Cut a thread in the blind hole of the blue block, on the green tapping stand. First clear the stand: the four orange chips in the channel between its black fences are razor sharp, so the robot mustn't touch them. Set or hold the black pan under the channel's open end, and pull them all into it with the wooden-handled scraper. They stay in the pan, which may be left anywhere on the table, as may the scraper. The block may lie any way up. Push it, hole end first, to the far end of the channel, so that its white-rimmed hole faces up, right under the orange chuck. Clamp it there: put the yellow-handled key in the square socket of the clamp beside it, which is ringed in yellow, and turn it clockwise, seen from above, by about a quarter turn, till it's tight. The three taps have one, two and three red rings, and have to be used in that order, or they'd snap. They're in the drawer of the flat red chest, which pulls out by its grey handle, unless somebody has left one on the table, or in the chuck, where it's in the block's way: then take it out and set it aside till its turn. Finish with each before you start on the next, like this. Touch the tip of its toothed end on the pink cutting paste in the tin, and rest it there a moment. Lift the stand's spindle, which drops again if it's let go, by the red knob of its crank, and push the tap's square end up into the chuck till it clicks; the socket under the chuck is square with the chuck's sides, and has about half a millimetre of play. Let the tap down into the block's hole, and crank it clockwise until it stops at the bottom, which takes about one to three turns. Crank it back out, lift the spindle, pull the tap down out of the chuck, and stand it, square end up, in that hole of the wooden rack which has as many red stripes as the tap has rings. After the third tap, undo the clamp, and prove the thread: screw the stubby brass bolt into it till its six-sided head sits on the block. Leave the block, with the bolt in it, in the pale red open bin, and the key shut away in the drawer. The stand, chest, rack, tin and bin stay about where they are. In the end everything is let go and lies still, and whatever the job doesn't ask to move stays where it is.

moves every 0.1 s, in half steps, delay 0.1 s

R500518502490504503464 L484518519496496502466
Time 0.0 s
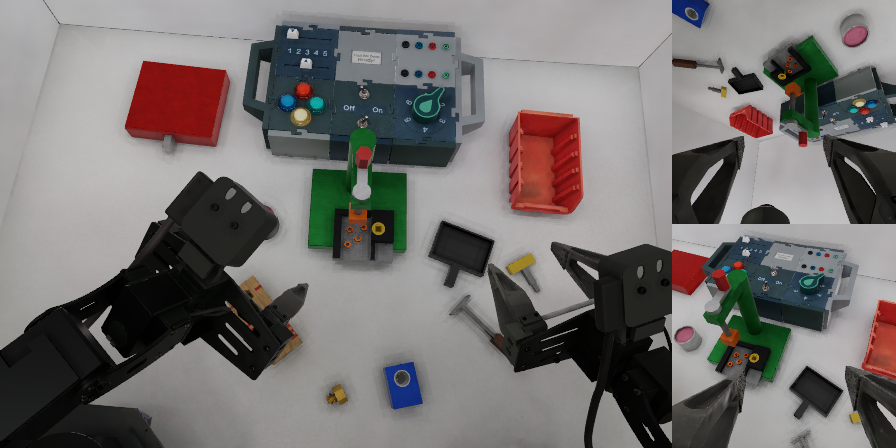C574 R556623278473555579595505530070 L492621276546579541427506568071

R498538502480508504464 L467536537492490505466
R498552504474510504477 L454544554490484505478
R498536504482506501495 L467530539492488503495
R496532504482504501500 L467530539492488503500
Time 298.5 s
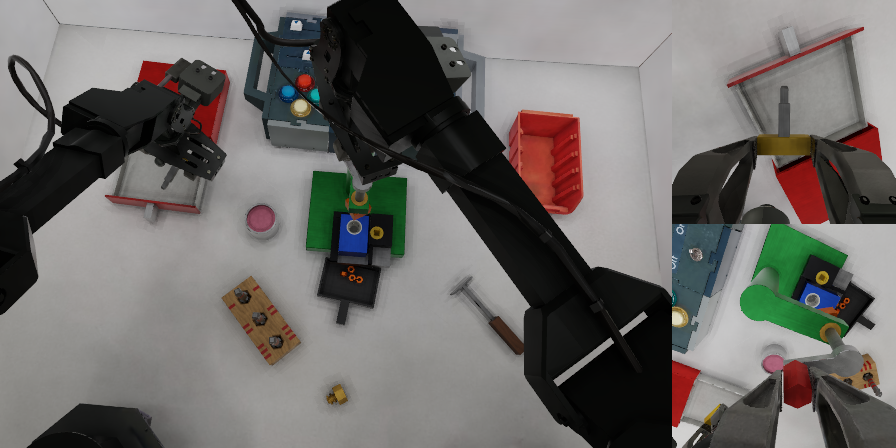C574 R511631312500600500534500406018 L446677329482598510413480545046

L457524516465472491490
L459524515465472487490
L463528515471476486490
L469530515479482488490
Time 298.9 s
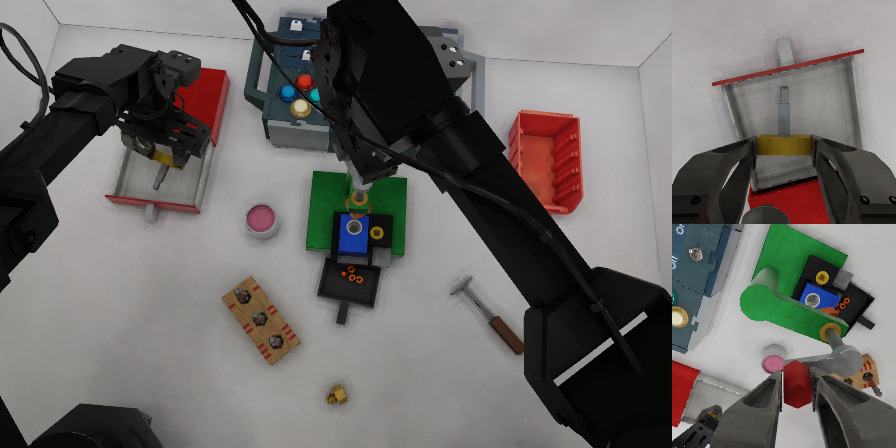C574 R511631312500600500534500406018 L440682331488598486406493533046

L479524510487488493490
L489520509494494497490
L493518509
L493520507
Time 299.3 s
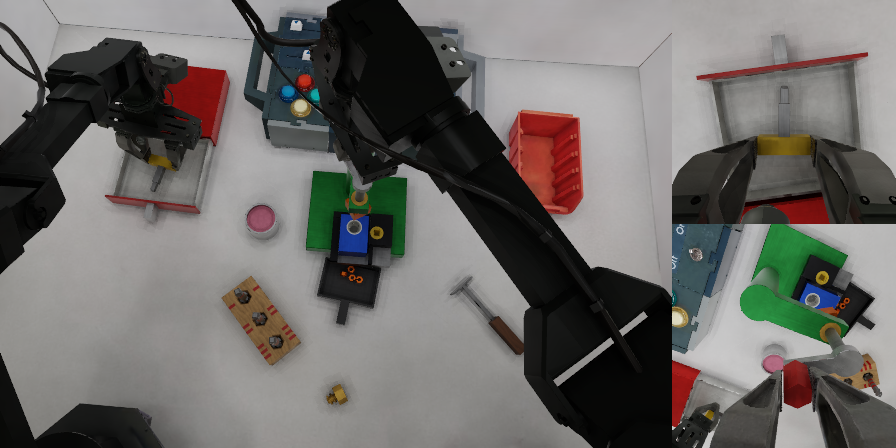C574 R511631312500600500534500406018 L437687332493597478404500526046

L490516505
L493514507
L493514507
L490516505
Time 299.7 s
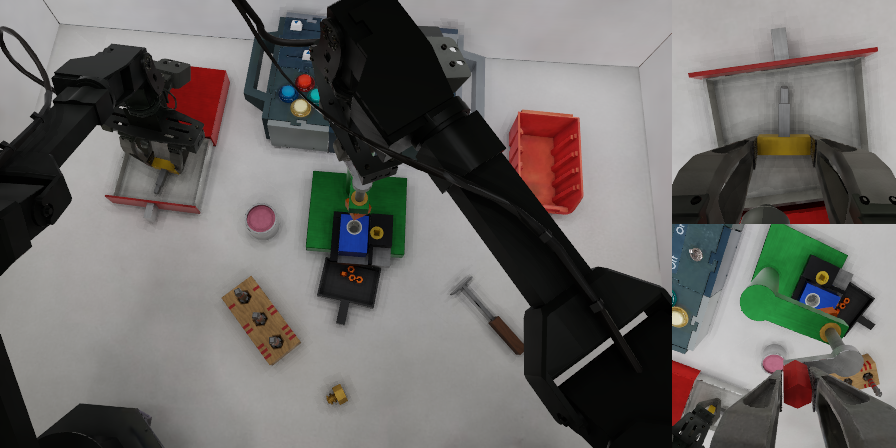C574 R511631312500600500534500406018 L437690332494597477404500526046

L490510505
L491504507
L490502505
L490500505
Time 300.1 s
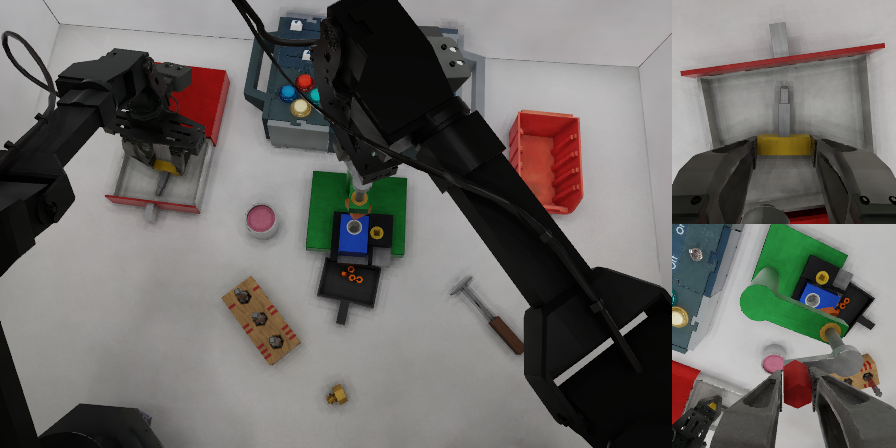C574 R511631312500600500534500406018 L437692332494597477404500526046

L491498507
L491498507
L492498505
L494498500
hold
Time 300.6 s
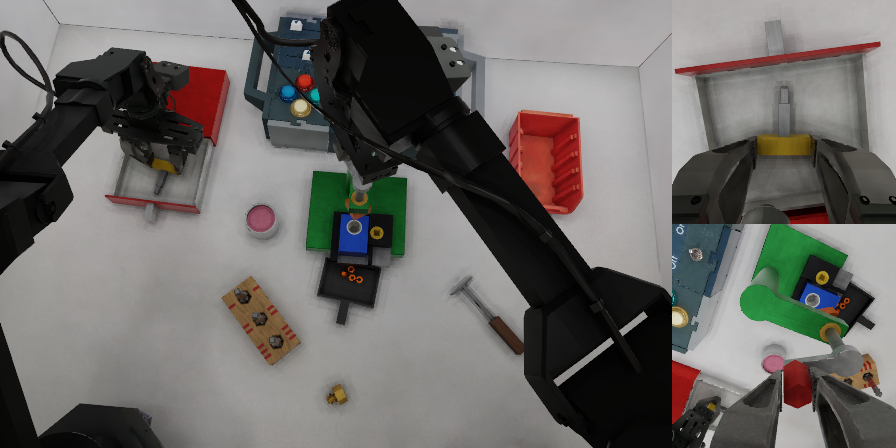C574 R511631312500600500534500406018 L436692333494597478403500526046

hold
hold
hold
L502498500500500500514
L500500500500500500513
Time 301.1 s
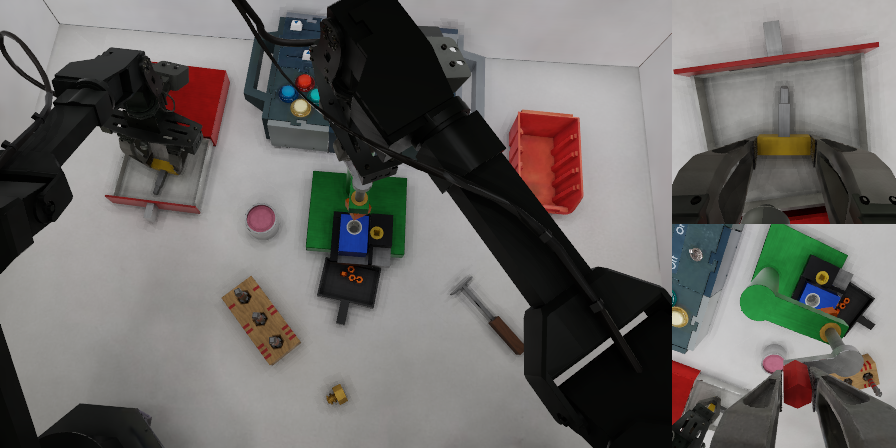C574 R511631312500600500534500406018 L436692333494597478403500526046

L500498500500500500511
hold
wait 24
R510520501
R519536507
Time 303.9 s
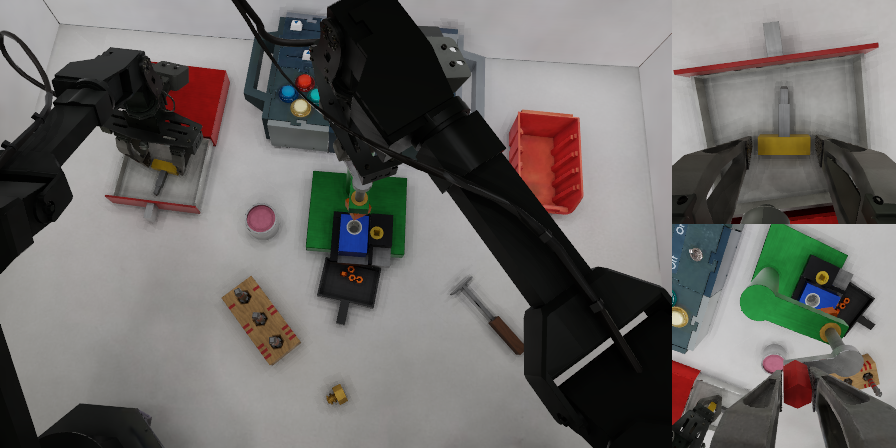C574 R511631312500600500534500406018 L436692333494597477403500526056

R521534506
R524528504
R522522502
R520518502
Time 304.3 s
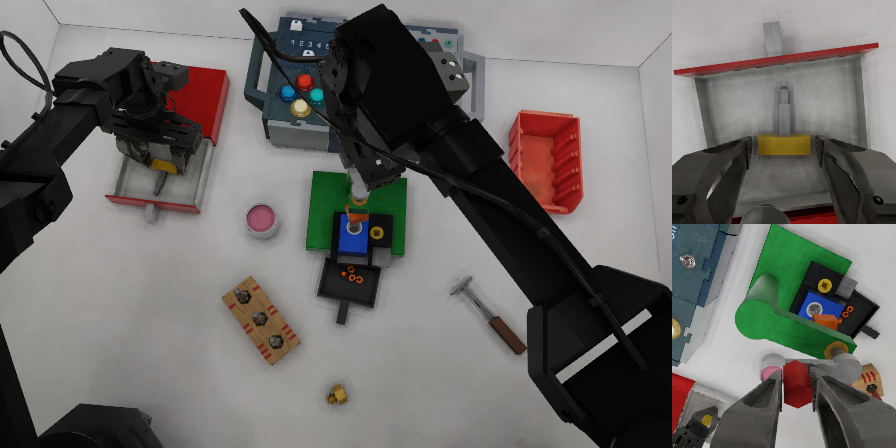C574 R514639313500600499534499406018 L436692333494597477403500526056

R516512501
R516508499
R512504499
R512504499
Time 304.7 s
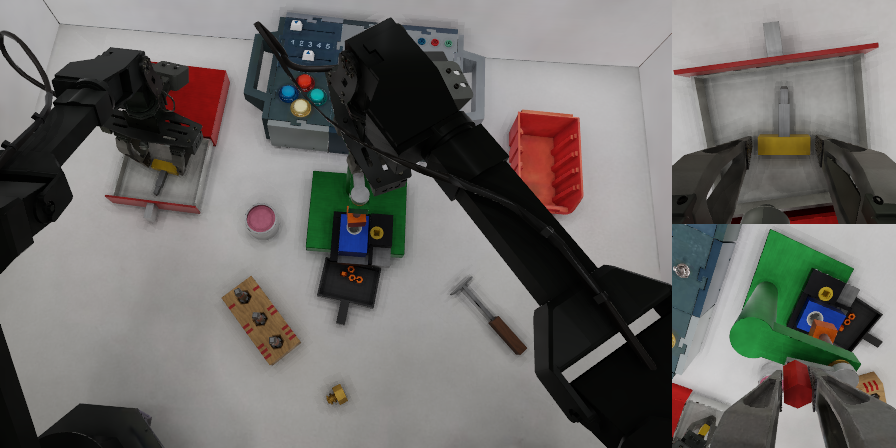C574 R515642313500600499534499406018 L436692333494597477403500526056

R508506499
R506508498
R506504500
R506504500
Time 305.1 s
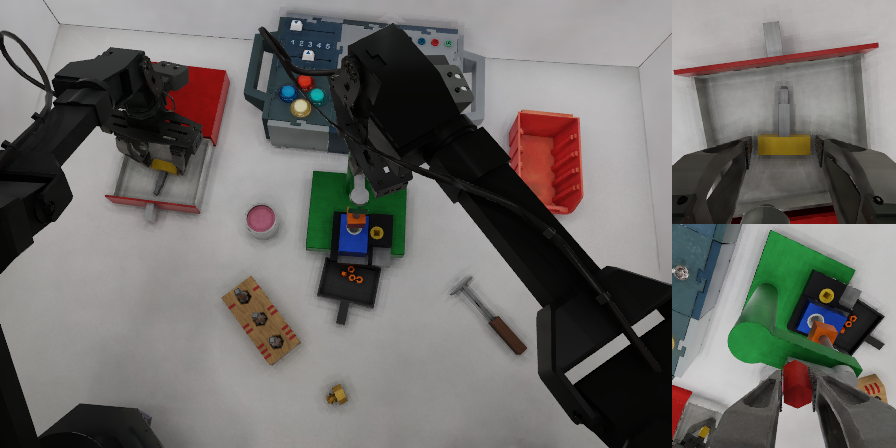C574 R516643313500600500534500406018 L436692333494597477403500526056

R506504498
R506502498
R508504497
R506504498
R506502500
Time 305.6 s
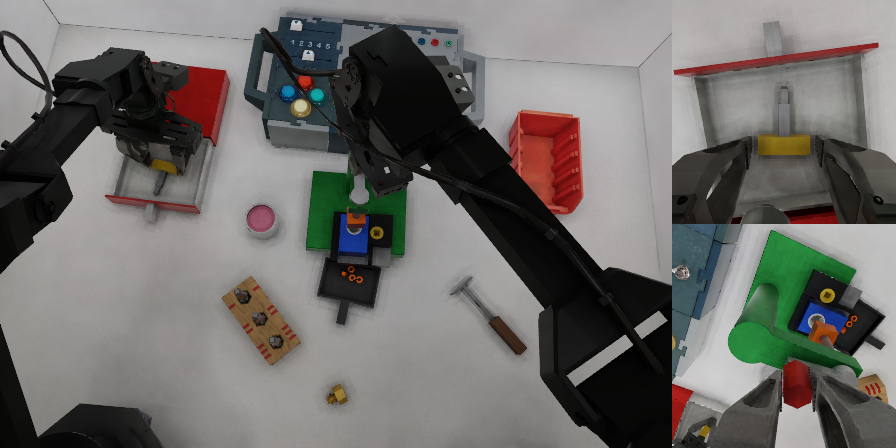C574 R516643313500600500534501406018 L436692333494597477403500526056

R504504498
R504504500
R504502500
R502504500
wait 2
R502504500
hold
R502502498500500500538 L500470498
R502502500500500500538 L500440498
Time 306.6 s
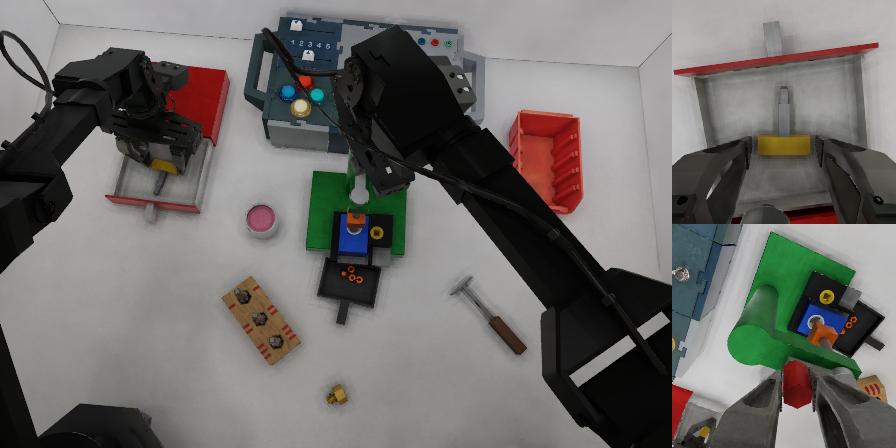C574 R516643313500600500534500406021 L436691333494597478403500526056

R500500500500500500531 L500434496
R494496498500498500511 L495454468514496497500
R492496499 L491470443528490494500
R496470498 L488484423534488493500
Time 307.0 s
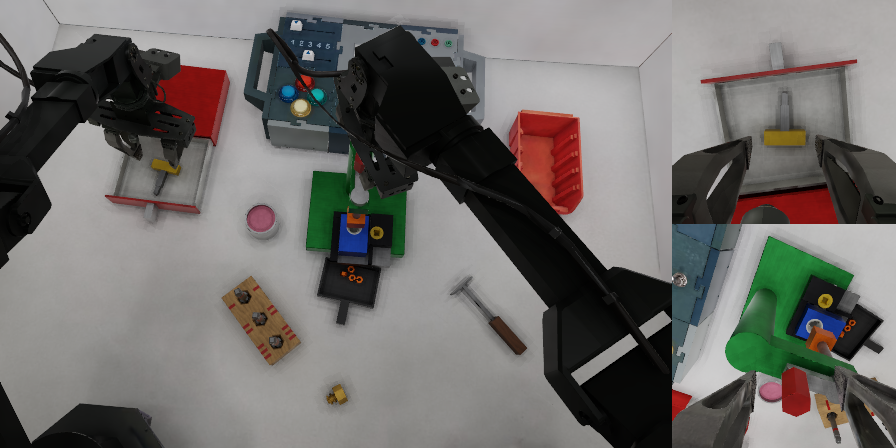C574 R517644313500600500533500406054 L436682331495598483403499525056

R494442497502498504500 L483496415532484493500
R492432497 L483508419526486494500
R489434491509490515500 L485514417526486494500
R489444483514480525500 L485518413527486492500
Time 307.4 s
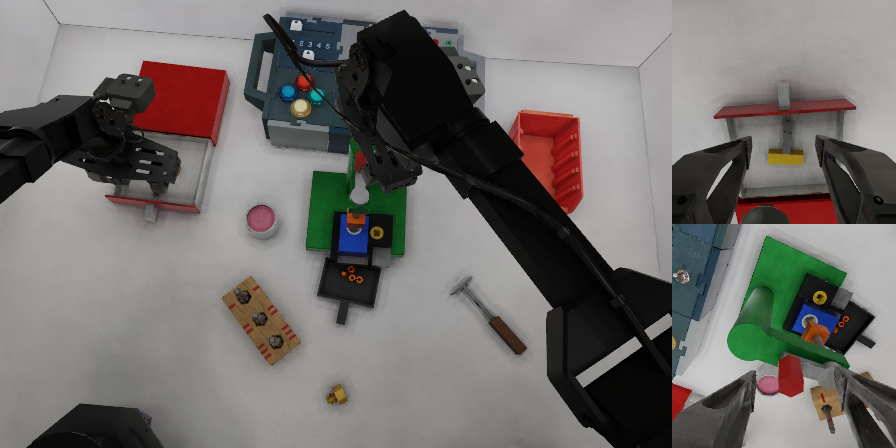C574 R517638312500600499535499406054 L434679319499600503402499519056

R493460485514484523500 L488518431520488494500
R498474478514484525500 L491536459508494497500
R495482468516480529500 L496560472
R493482458521478532500 L499574492
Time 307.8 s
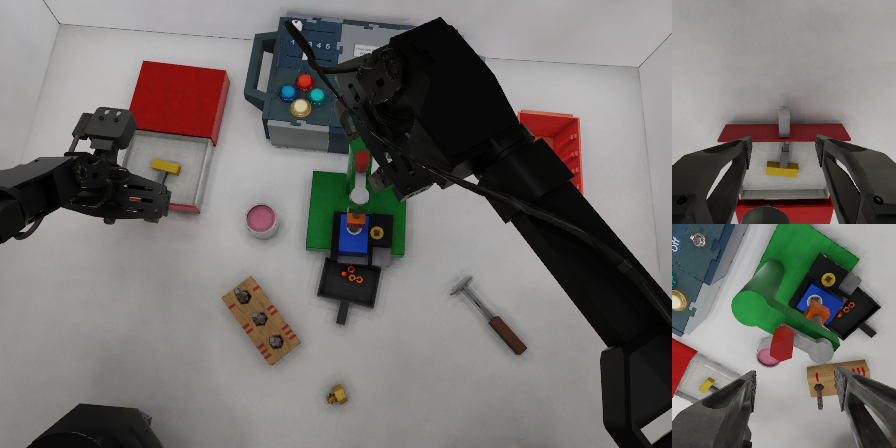C574 R516633309485599506545512412054 L432680311502599517401499513056

R492488452525478532500 L500584504492498499500
R492496450527480532500 L501566518492498499500
R492496452529482532500 L505544532
R494504456532484527500 L508528546
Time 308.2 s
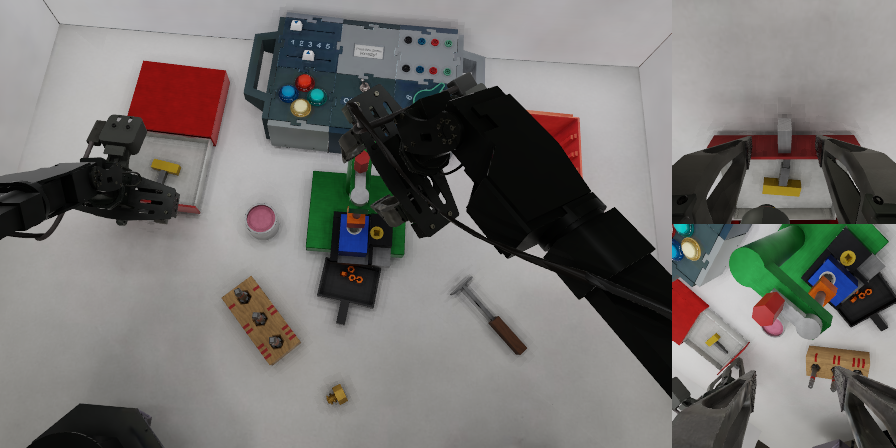C574 R515631301466593516554534423054 L433688314502599516401500513056

R495510460534486525500 L511524555
R495524466538490521500 L511522563
R495536468540494519500 L515520565
R494558474541496509500 L515522565
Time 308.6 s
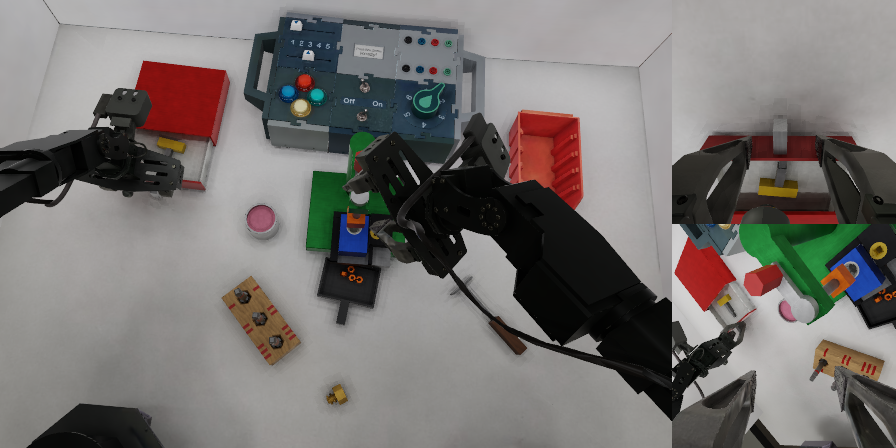C574 R515634294450580534554560440054 L434689327502599516401500512056

R492570481542496501500 L515522565
R495574488539498491500 L516522567
R497574490537500485500 L516522567
R497568492527500482500 L514520553
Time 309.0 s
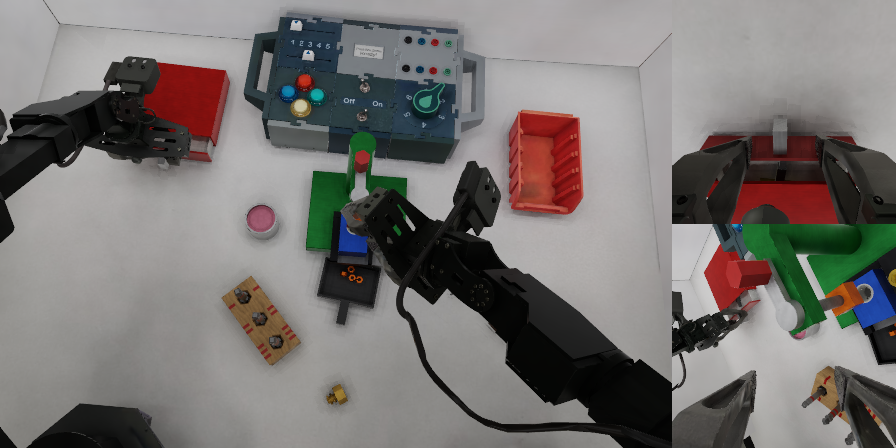C574 R514643292450570551556571457054 L435689339502599516401500512056

R497556492521500482500 L511520537
R500546494517500483500 L509520515
R500546494516498481500 L506522502
R499552492520498474500 L506518500
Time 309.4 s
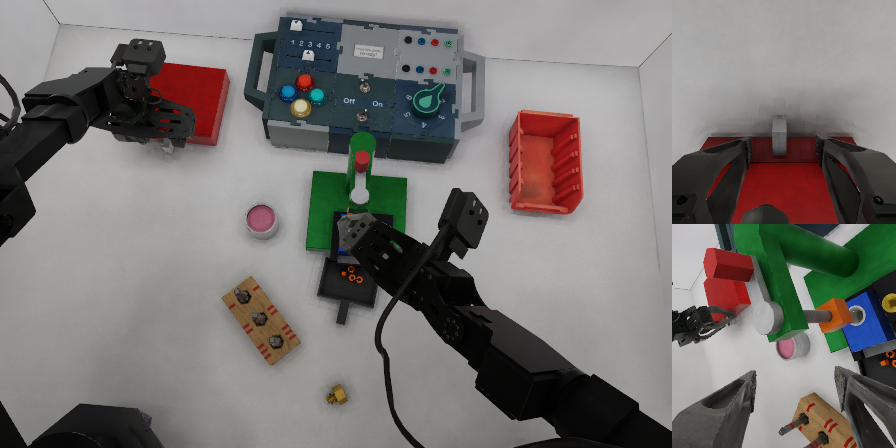C574 R514650292458566562564570469054 L436689345502599515401500513056

R499562490523498466500 L504520500
R501562490525498462500 L506520500
R503562490523498460500 L506520500
R505558492521498458500 L504514500
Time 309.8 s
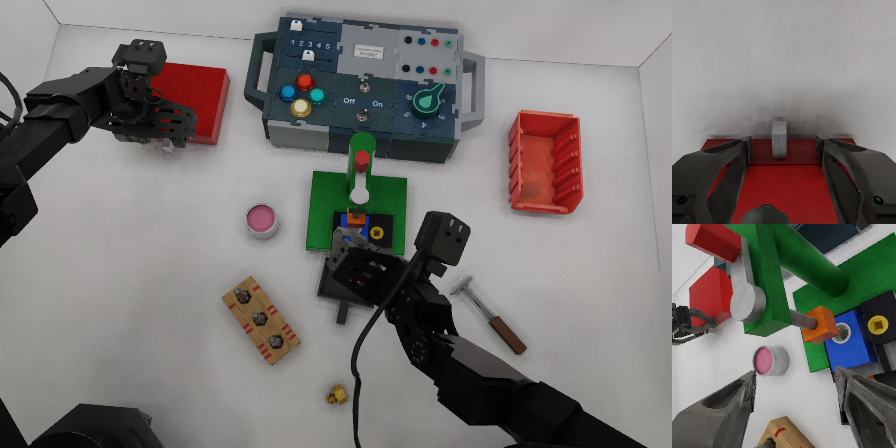C574 R513658292470562572578560481054 L436690345502599514401500512056

R505556490521498458500 L506514500
R503552492521498458500 L504508500
R502548494521498458500 L502504500
R500542496521500458500
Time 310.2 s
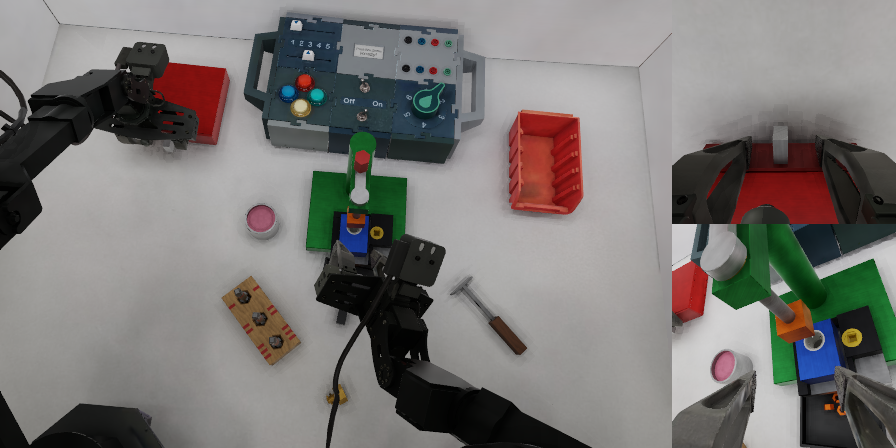C574 R515666290482559578589543487054 L436691345502599514401500512056

R496540496521500458500
R498528498514500473500
R498526496512500475500
R500524498512500475500
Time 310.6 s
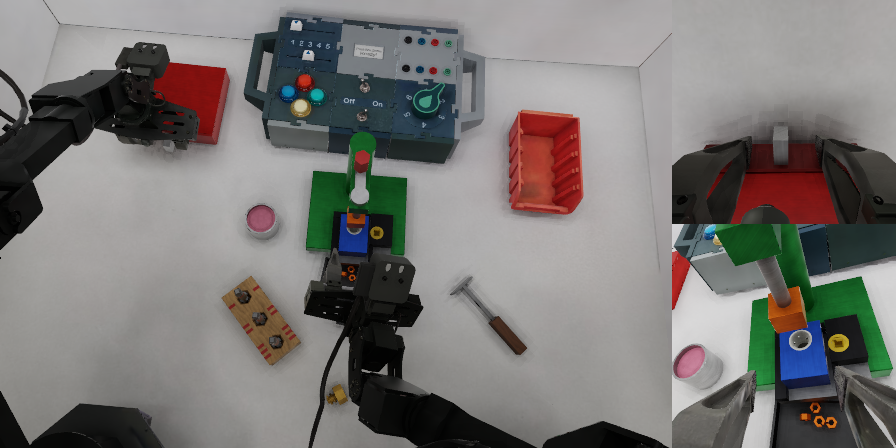C574 R515671290494553584597525491054 L437692345502599514401500512056

R496524496512498475500
R494516497509498483500
R498518496509500483500
R498518496508502481500
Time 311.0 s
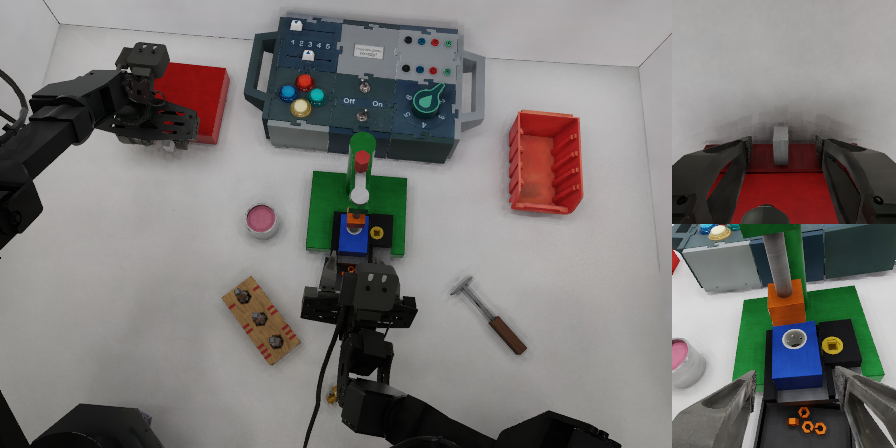C574 R515674290501549587599513492054 L437692345502599514401500512056

R498522494510500477500
R496520494510500479500
R498514496507500485500
R498510496503500492500
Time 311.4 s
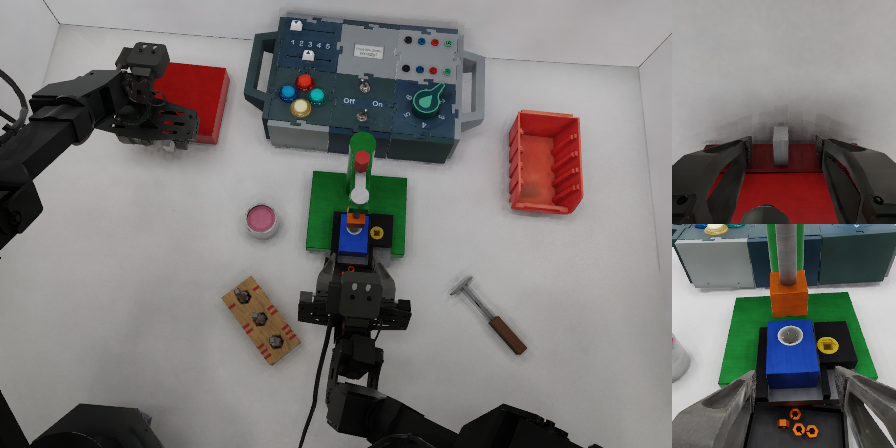C574 R515677290507544590600502492054 L437692345502599514401500512056

R498506496
R498504496
R498504496
R498504494
R498504496
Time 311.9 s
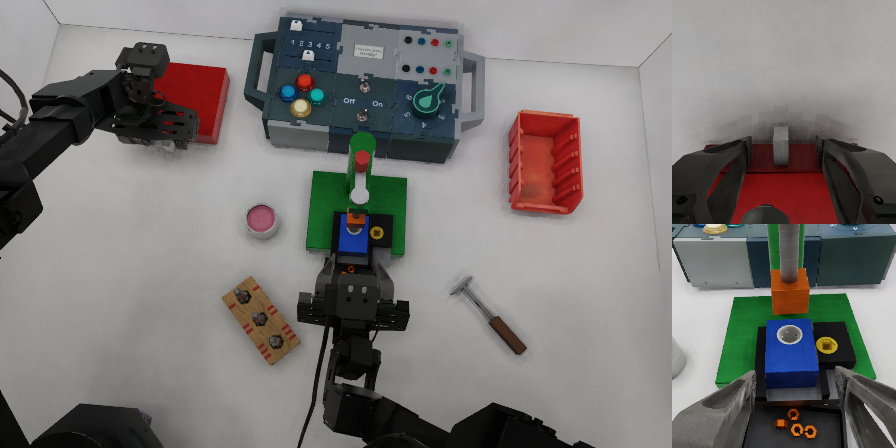C574 R515677290508543590600500491054 L437692345502599514401500512056

R498502496
R500502500
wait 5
R501508516
R502514528
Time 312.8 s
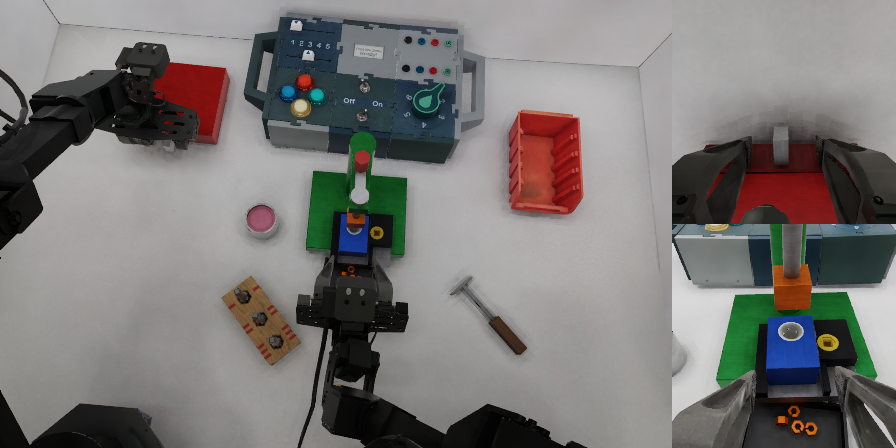C574 R514678290507542590600499492054 L437692345502599514401500512056

R505516536
R508510527
R508508523
R506508520
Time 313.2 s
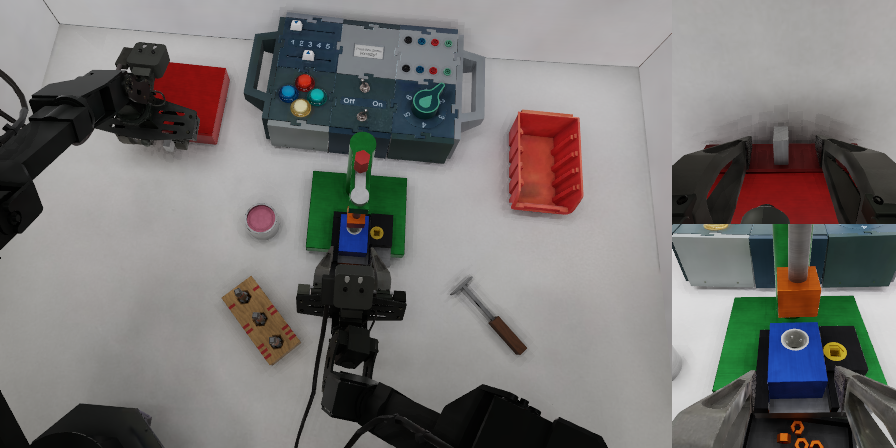C574 R514680294507542590600499493054 L437692345502599514401500512056

R506510522
R506510522
R506508520
R506508520
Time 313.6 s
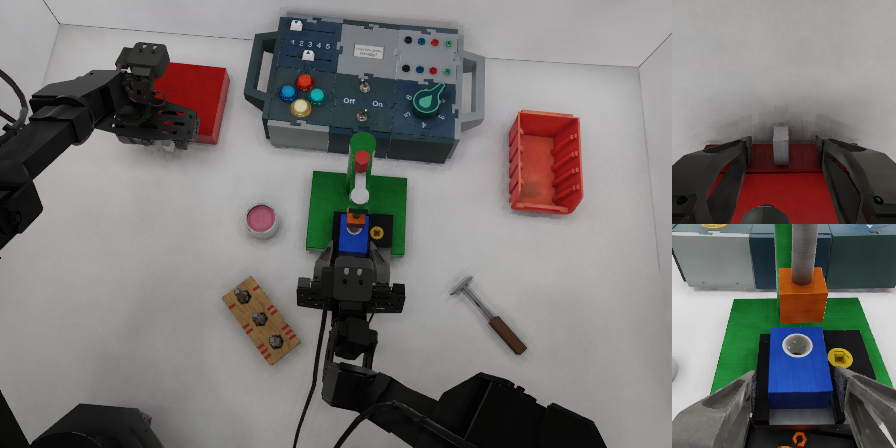C574 R514681297507542590600499493054 L437692345502599514401500512056

R505506518
R505504514
R505500510
R504500506
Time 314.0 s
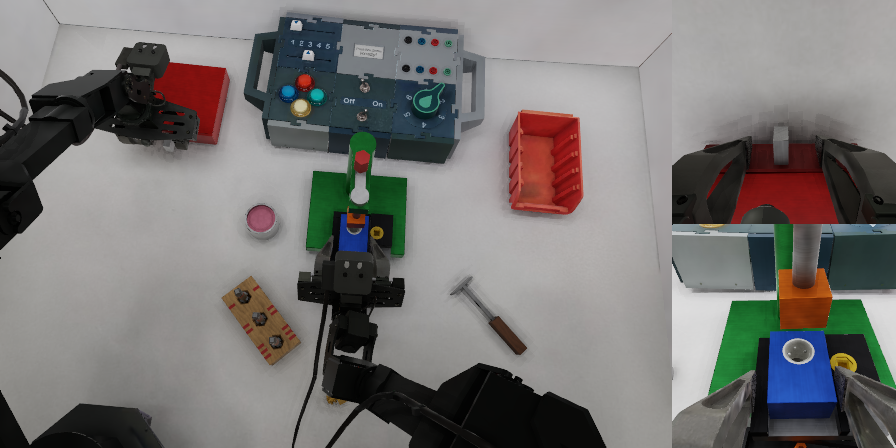C574 R514682299507542590600499493054 L437692345502599514401500512056

R504500506
R504500504
hold
hold
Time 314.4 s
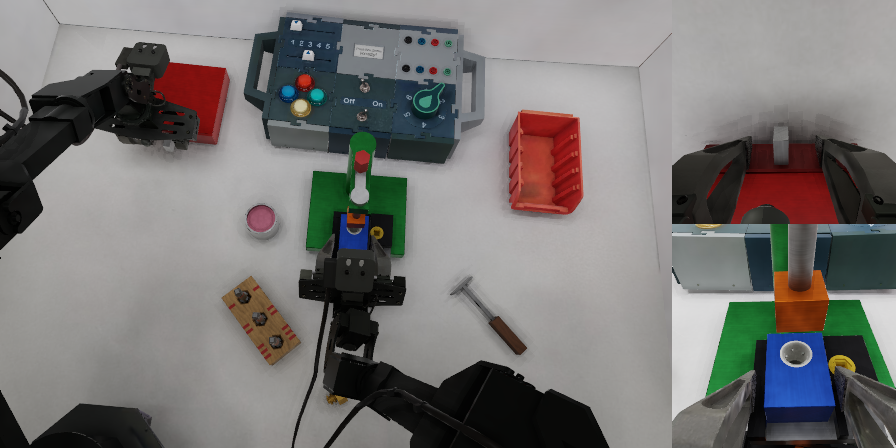C574 R515682299507542590600499492054 L437692345502599514401500512056

hold
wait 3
R498500500500498500460
R500500500500498500460
R500500500500498500460
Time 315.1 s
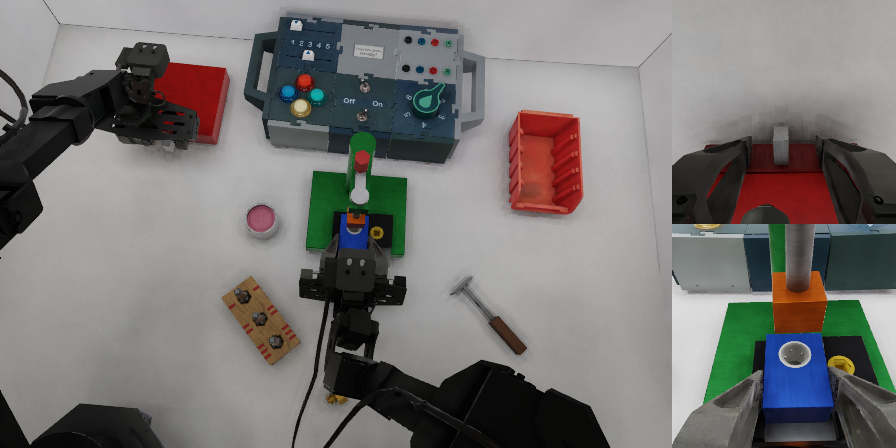C574 R515682299507542590600500492044 L437692345502599514401500512056

R498500500500498500460
R500500500500498500460
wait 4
R499492482
R495484464
R499474438
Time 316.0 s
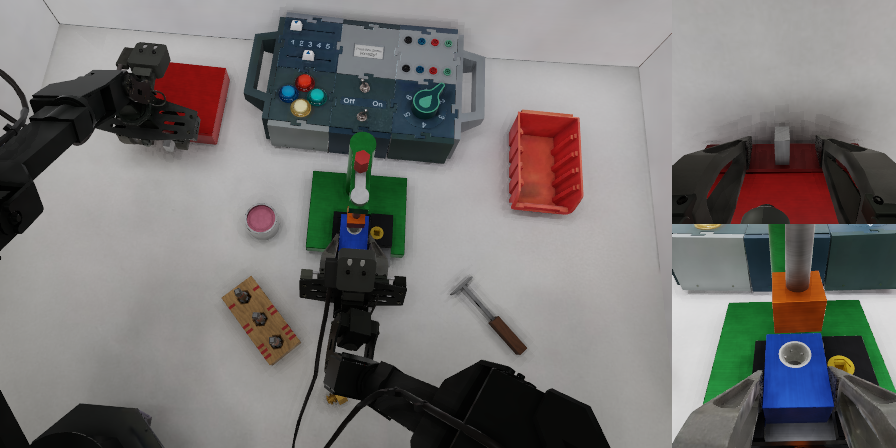C574 R515682299508542590600500492044 L437692345502599514401500512056

R497468420
R497470440
R520474448
R544472448
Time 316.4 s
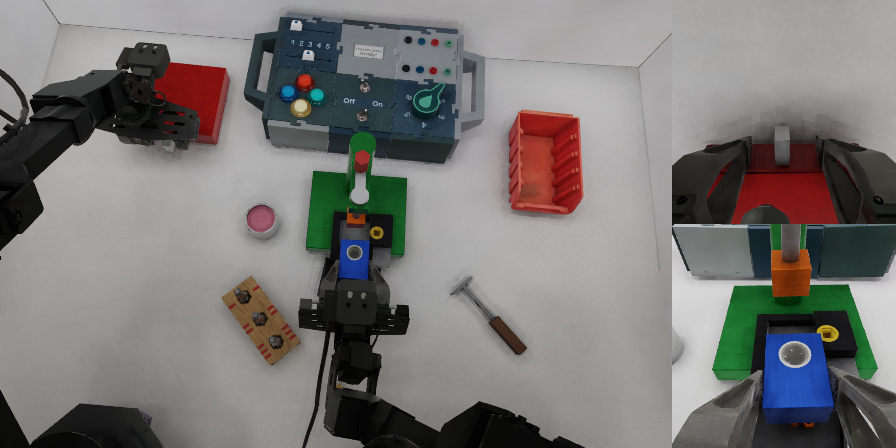C574 R515680288507543590600499493044 L437692345502599514401500512056

R541476457
R540482453
R550486448
R558488443
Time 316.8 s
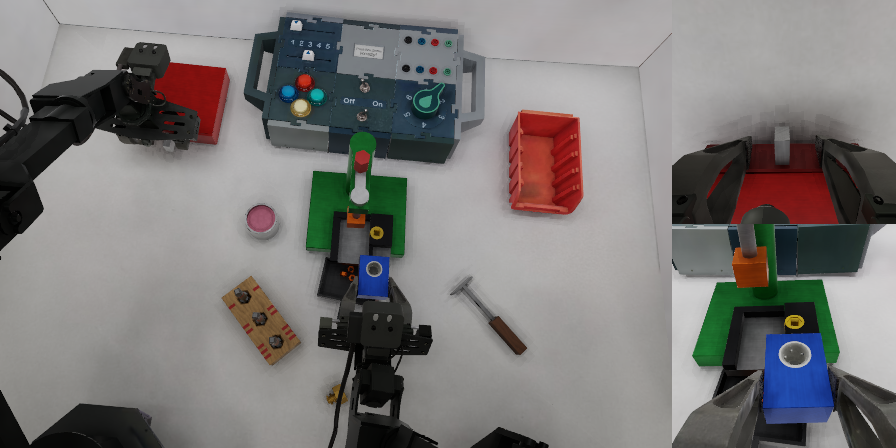C574 R523678281507543590600500492044 L437692345502599514401500512056

R557496441
R559506441502500498490
R560512443
R556522449
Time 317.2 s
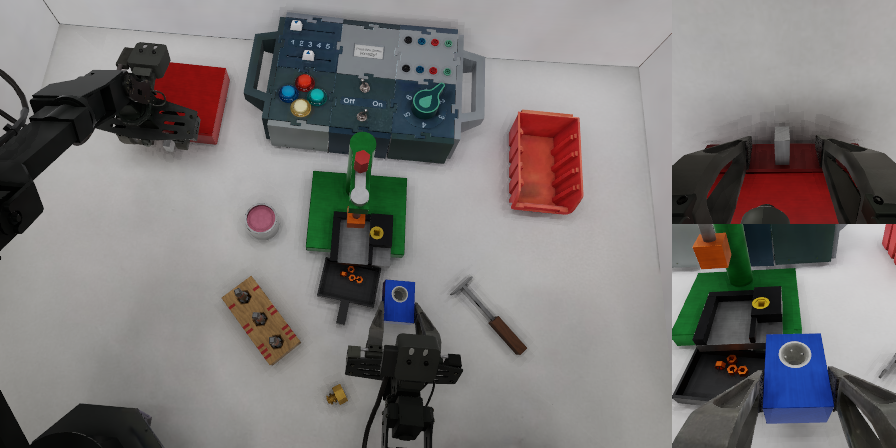C574 R533678270507543590600503491044 L437692345502599514401500512056

R553526456500498494490
R545526464499498492490
R540522471499498492490
R529512482501498492490
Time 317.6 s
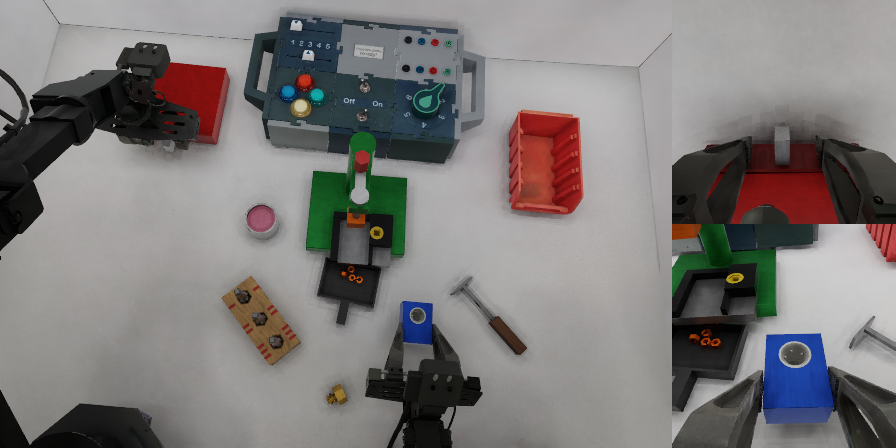C574 R538683265507544590600503491044 L437692345502599514401500512056

R523512486501498492490
R519516490502498494490
R515516493
R512516495502498494490
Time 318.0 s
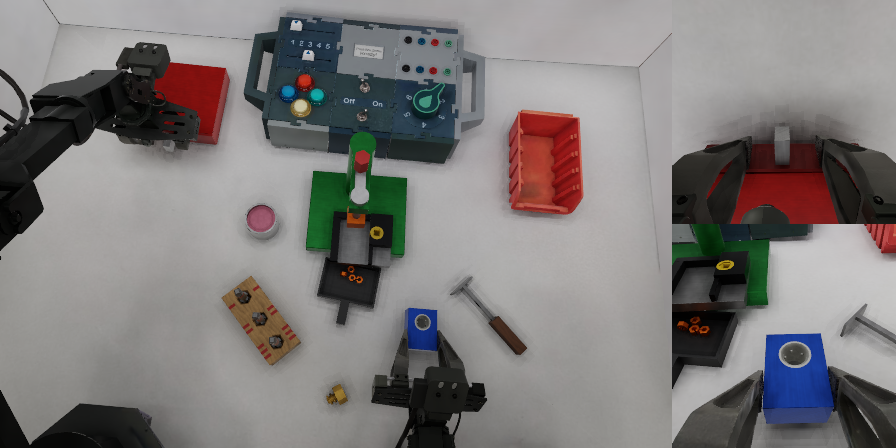C574 R541686263507544590600502491044 L437692345502599514401500512056

R510514495
R508514495
R508514495
R508508495
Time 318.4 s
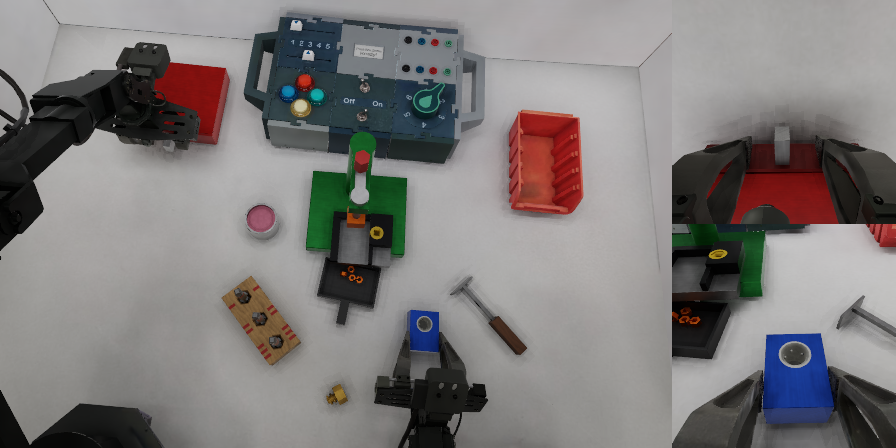C574 R541689263507544590600501492044 L437692345502599514401500512056

R506502498
R506498498
R506498496
R506500496
R504500496
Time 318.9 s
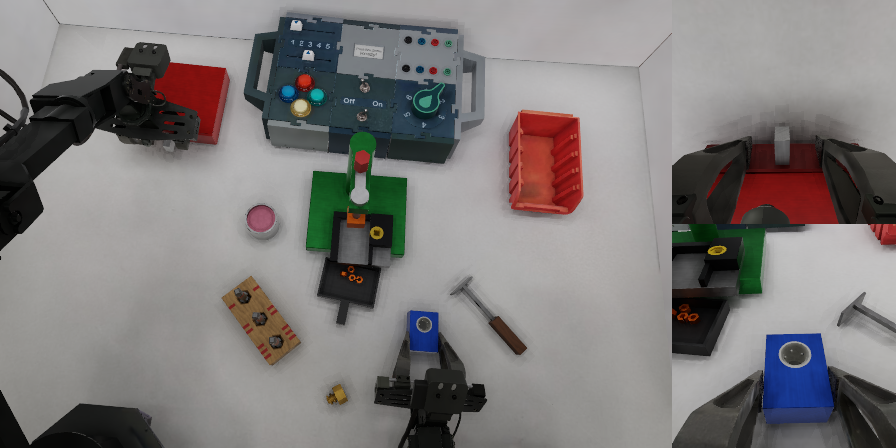C574 R541689263507543590600501492044 L437692345502599514401500512056

R506500498
R506498500
R504500500
hold
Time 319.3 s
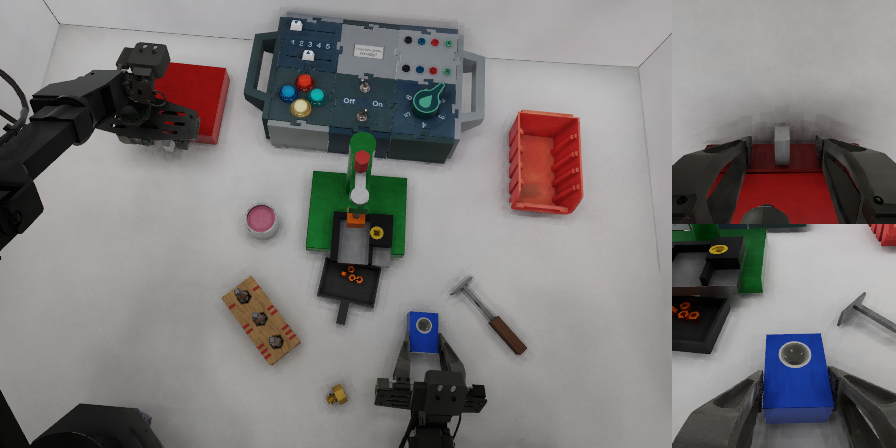C574 R541689262507543590600500492044 L437692345502599514401500512056

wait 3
R502498500500500500518
R500500500500500500518
R502498500500500500516
hold
